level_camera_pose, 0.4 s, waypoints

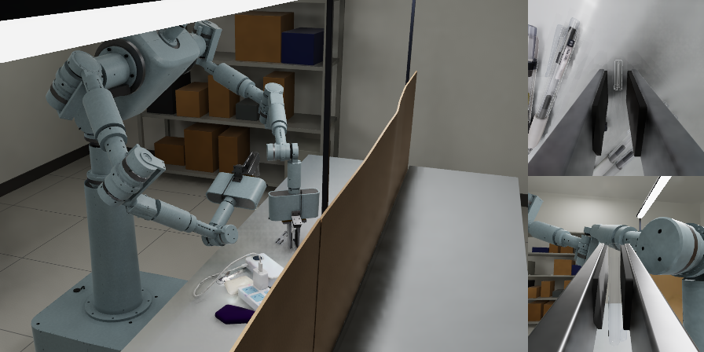R -29 567 1709, 38 -47 80, 90 -1 -44, 9. L 94 852 1716, 1 100 1, -98 1 -19, 15. Camera 867, 0 34 94, 100 0 0
R493642677538453580590499456009 L523713679501600501402501481015

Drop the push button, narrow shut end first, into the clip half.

R493642677538453580590499457003 L523714680501600501402501481014
